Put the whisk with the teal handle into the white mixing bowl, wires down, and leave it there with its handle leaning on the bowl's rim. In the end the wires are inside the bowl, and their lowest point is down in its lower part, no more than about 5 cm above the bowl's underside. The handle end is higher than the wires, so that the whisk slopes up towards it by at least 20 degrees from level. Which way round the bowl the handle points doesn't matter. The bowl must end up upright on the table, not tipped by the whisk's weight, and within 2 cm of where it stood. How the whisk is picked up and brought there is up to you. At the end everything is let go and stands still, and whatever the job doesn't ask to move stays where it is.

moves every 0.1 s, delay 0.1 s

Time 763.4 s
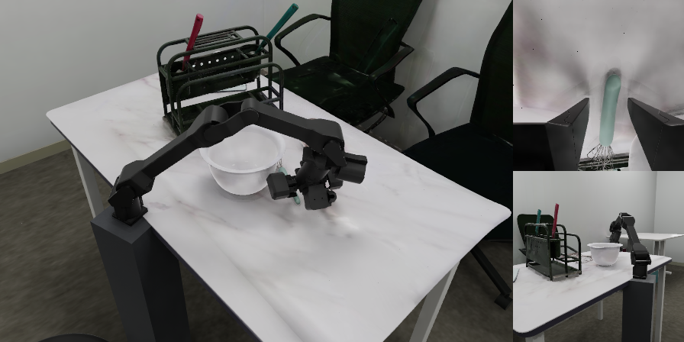C539 R525703480478589540406491467038

R499504503501500501500
R499503503
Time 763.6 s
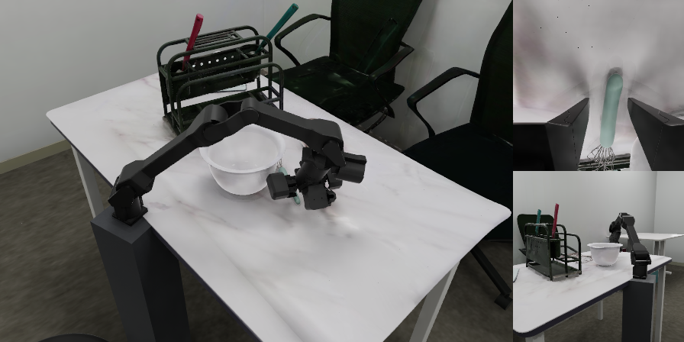C539 R525704480478589540406491467038

R499501501500500501492
R499500500500500500492
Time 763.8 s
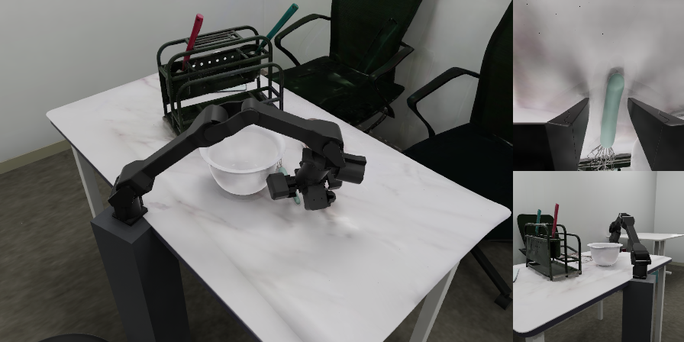C539 R525704481477588541406491467035

R500500500500500500484
R500501500500500500484
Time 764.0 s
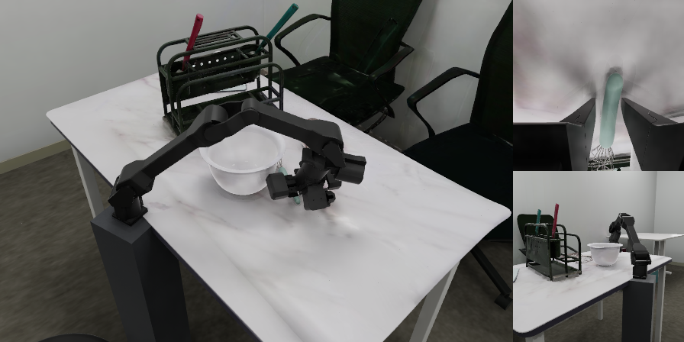C539 R525704481477588541406490467025

R501500500500500500492
R500501500500500500490
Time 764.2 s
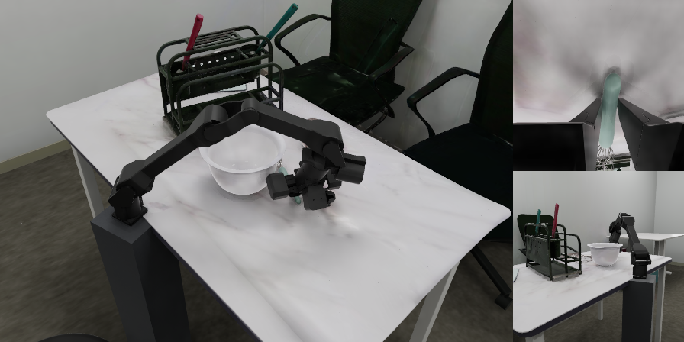C539 R525704481477588541406491467015

R500500500500500500493
R500500500500500500490
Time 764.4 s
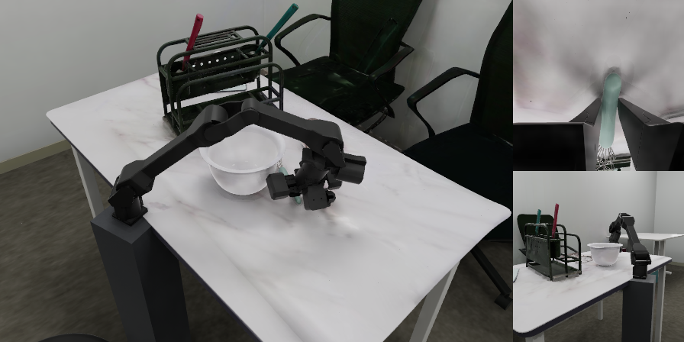C539 R525704481477588541406491467014

R500500500500500500491
R500500500500500500495
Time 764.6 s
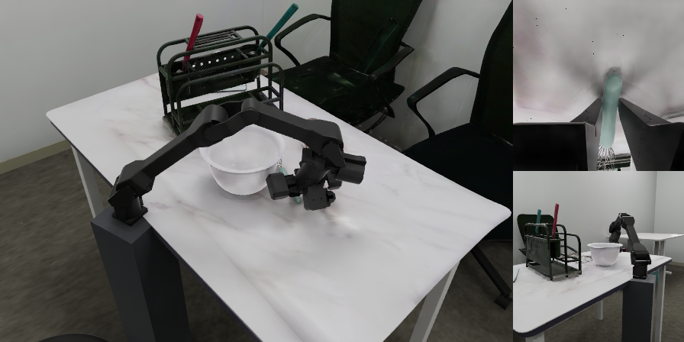C539 R525704481477588541406491467013

R500501500500500500495
R500500500500500500495
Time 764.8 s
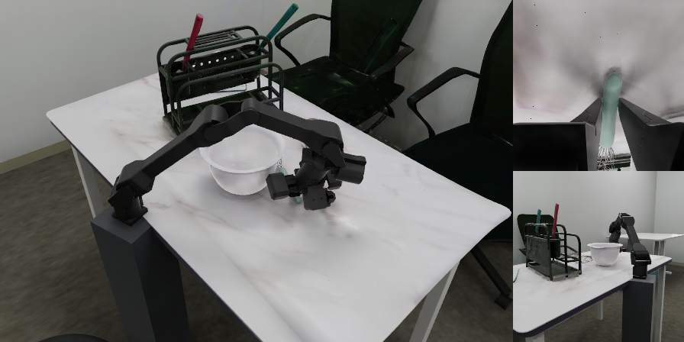C539 R525704481477588541406491467013

hold
hold
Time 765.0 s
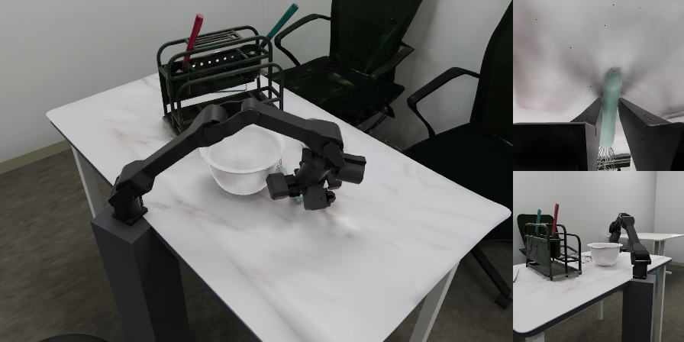C539 R525704481477588541406491467013

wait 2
R505496496499501499490
R510492492499503497490
R516483487499505495490
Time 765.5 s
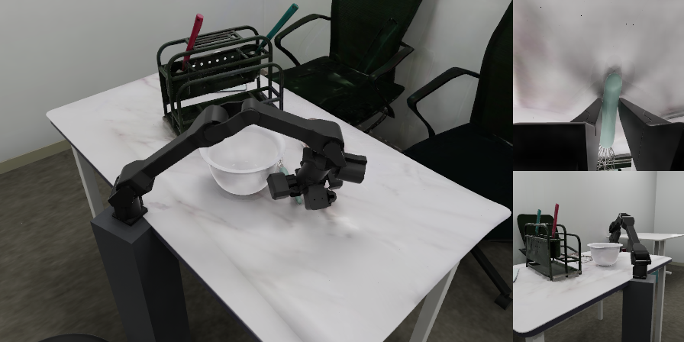C539 R527703479479589541405492469013

R519477483499507494490
R520465480499509491490
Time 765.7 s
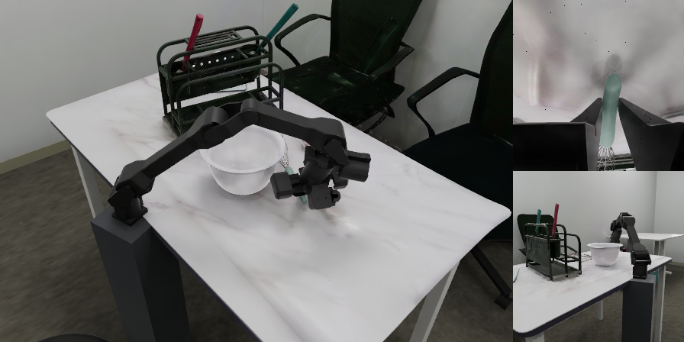C539 R531699476485590541404496473013

R518458477499510490490
R512451478499510489490
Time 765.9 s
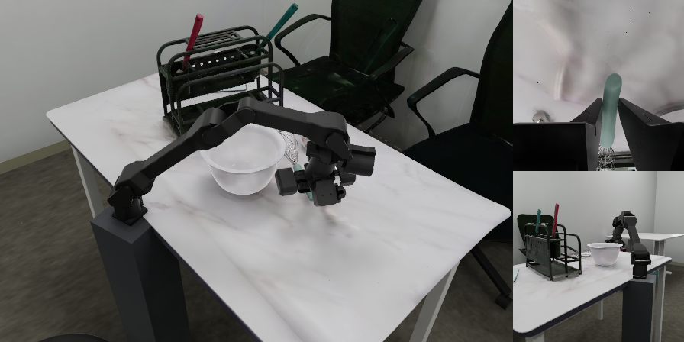C539 R535691472494591541402503480013

R504449480500509489490
R495450482499507489490
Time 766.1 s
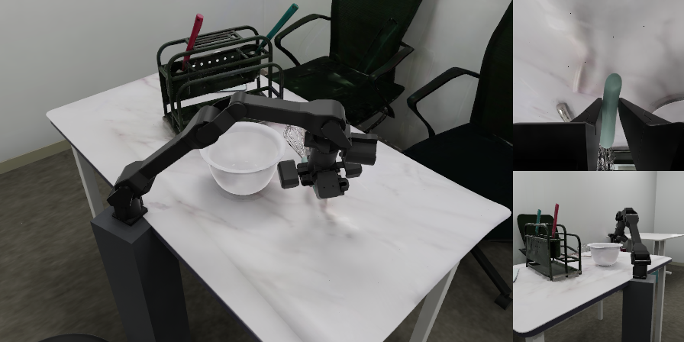C539 R536684468501592540401508485013

R489451484499505489490
R481454484498501489490
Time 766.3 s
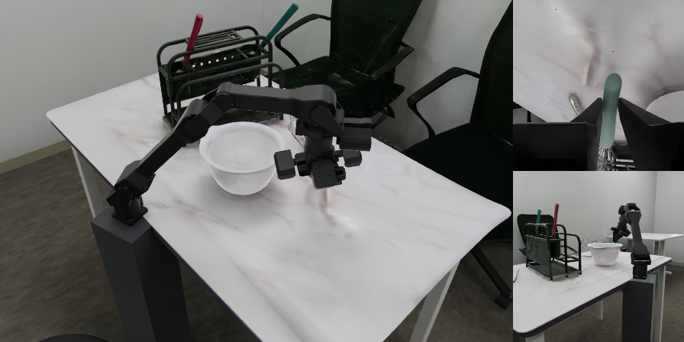C539 R534671464512591539402517490013

R476455483497498489490
R475466484496495490490
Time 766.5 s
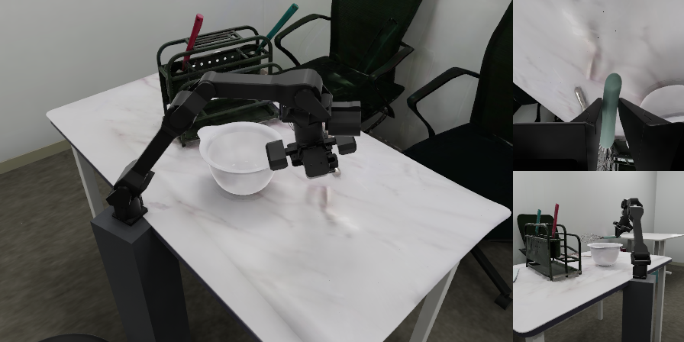C539 R530662461519591538404524489013

R477475487495492491490
R485488491497494495490
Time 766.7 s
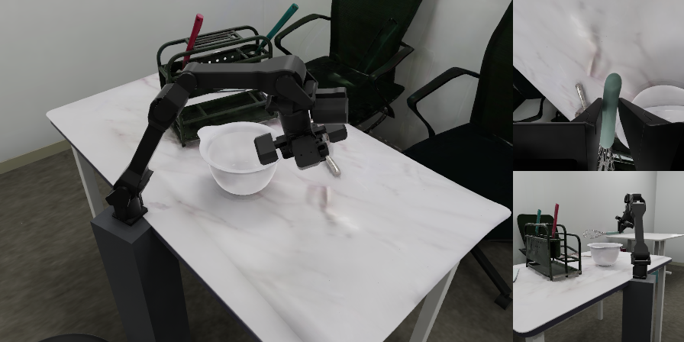C539 R526657459522591536405529485013

R493494496499497497490
R496499498499498499490
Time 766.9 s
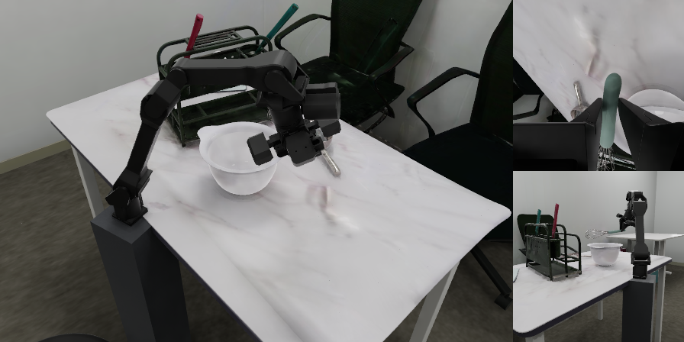C539 R524655457524591535407532481013

R498499500
hold
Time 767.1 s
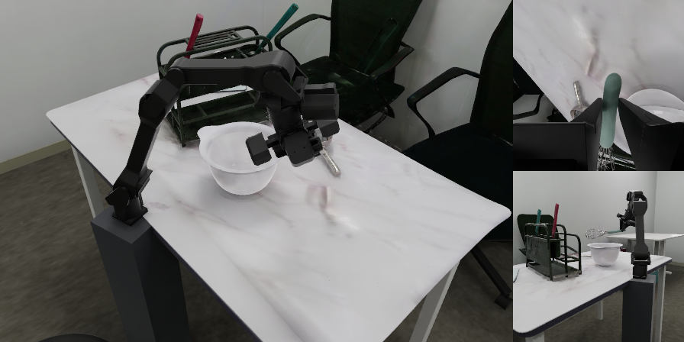C539 R523655457524591535408532479013

hold
hold
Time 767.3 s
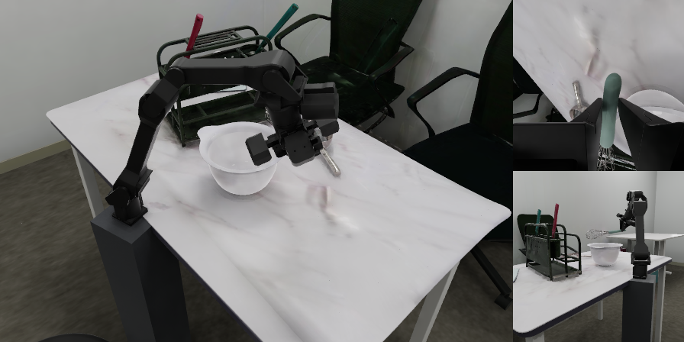C539 R523655457524591535408532479013

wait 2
R497500498498496498490
R495500497497491496490
R493500497493486496490
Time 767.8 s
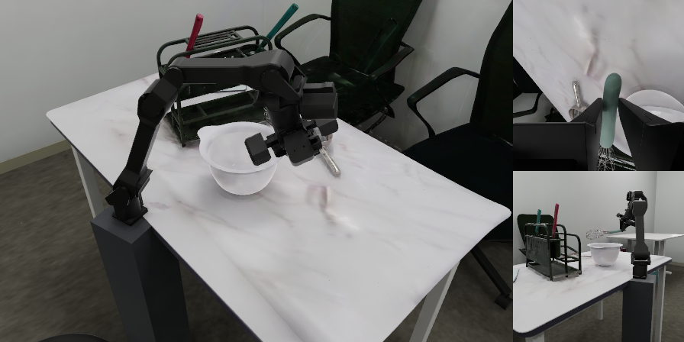C539 R523655457524591535409533476013

R492501498490485497490
R492503501487486498490
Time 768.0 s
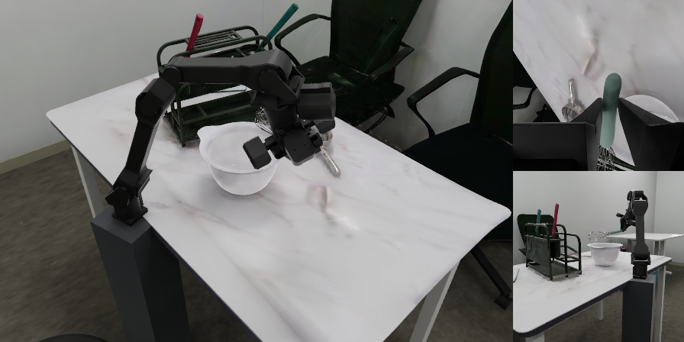C539 R521655456523592532413534465013

R492504503486489499490
R494504502490494500490
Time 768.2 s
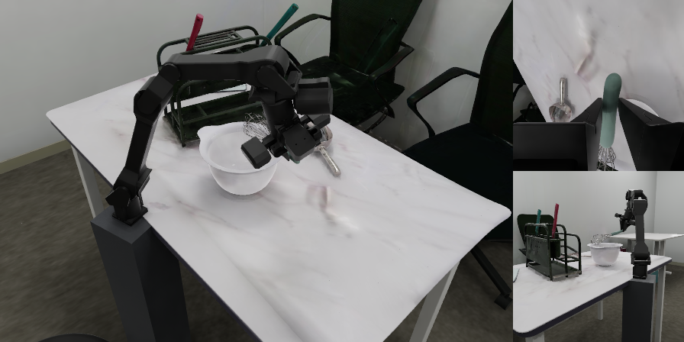C539 R519656456521595524418530451013

R495503502491496500490
R496503503490497499490
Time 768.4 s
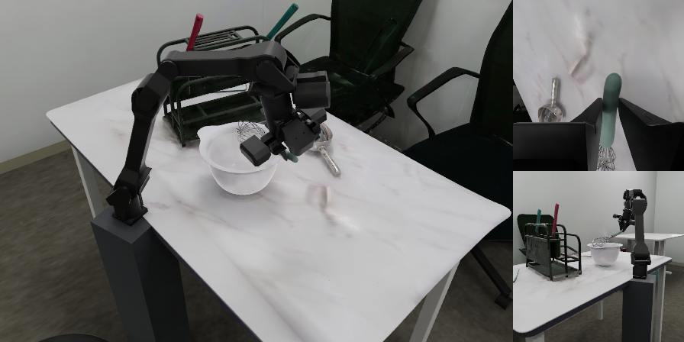C539 R518656457520596521419528449013

R496503504489497499490
R497503503492498499490
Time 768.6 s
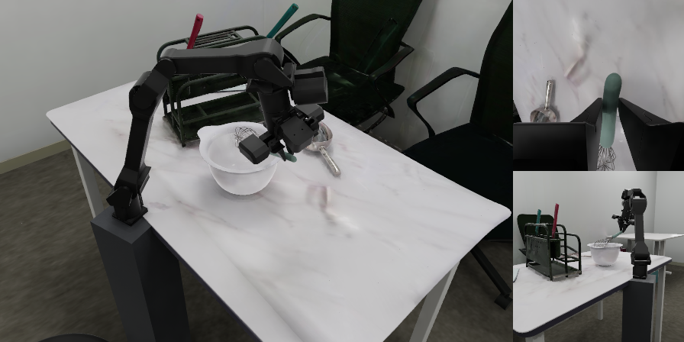C539 R517657457521597512421524443013

R497503502493499499490
R497503502493500499490
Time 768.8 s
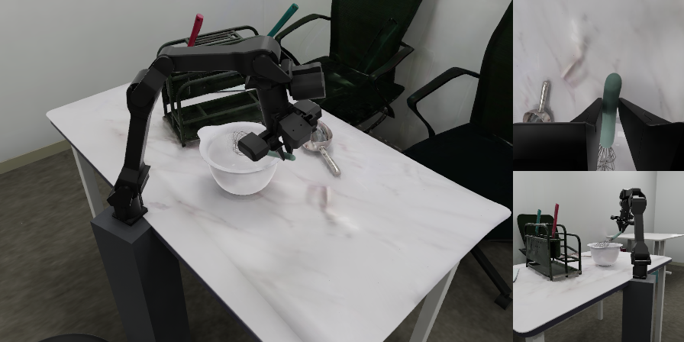C539 R517657458521597509422522442013

R497503503493499499490
R498503503494499499490
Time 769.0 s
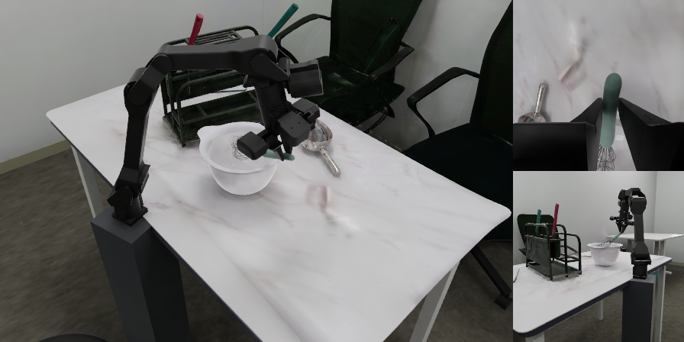C539 R516658458522598504422520441013

R498503503494499499490
R498502502494500499490
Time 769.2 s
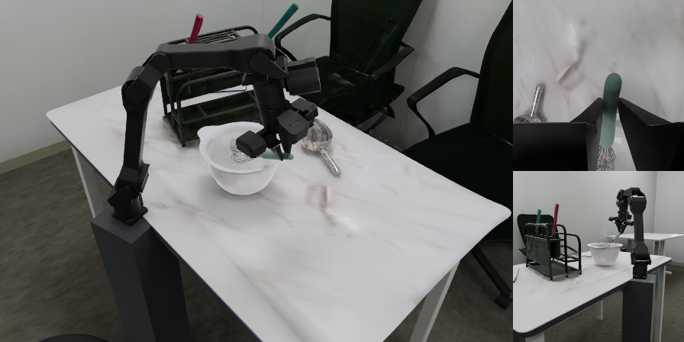C539 R516659459522597499423517439013

R498502502494500499490
R498503502495500499490
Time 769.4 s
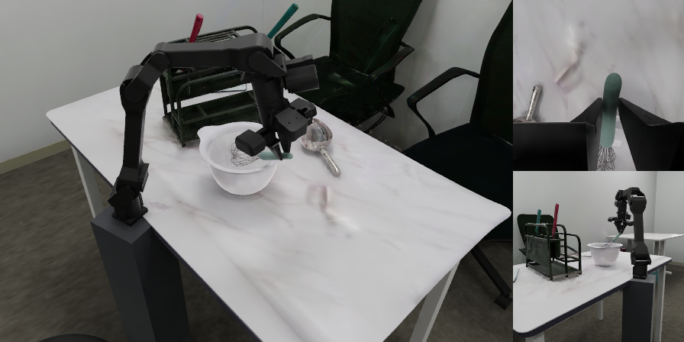C539 R516659459523597496423516438013

R498503503494500498490
R498503503494500498490
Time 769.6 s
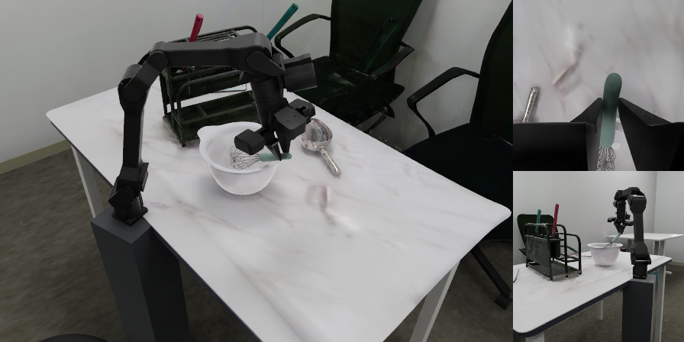C539 R515659460524597493423514438013

R498503502494500498490
R498503502494500498490
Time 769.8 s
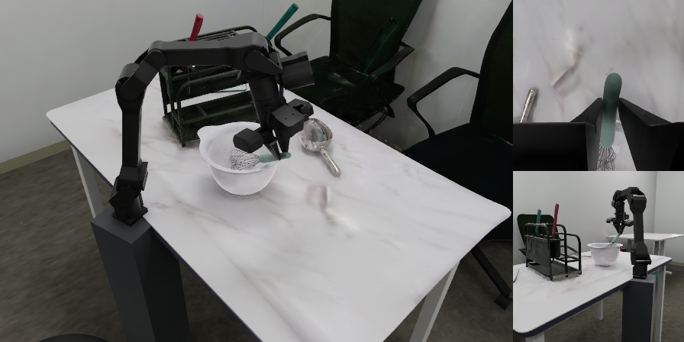C539 R515660460525596489424513437013

R499502502495500499490
R500501501
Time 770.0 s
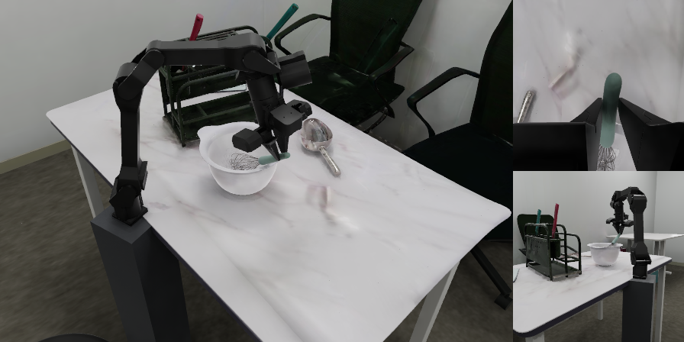C539 R515660461527595484424511436013

R500499500
hold
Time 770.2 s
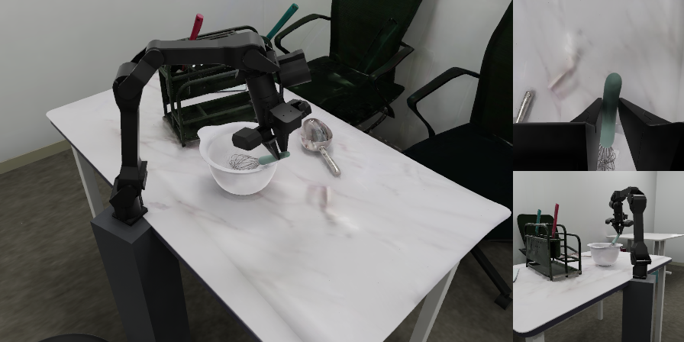C539 R515660461527595484424511436013

hold
R500501500500500500527
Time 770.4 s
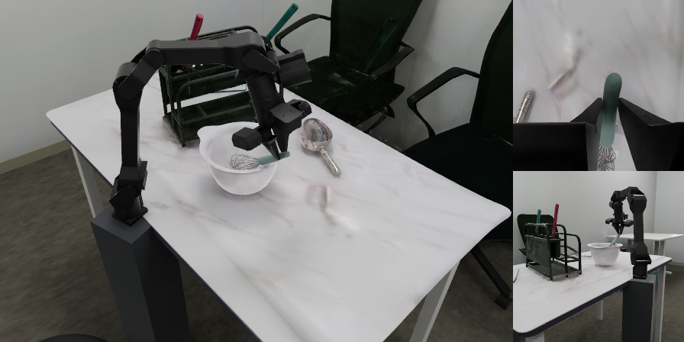C539 R515660461527595484424511436013

R500501500500500500527
R500500500500500500522
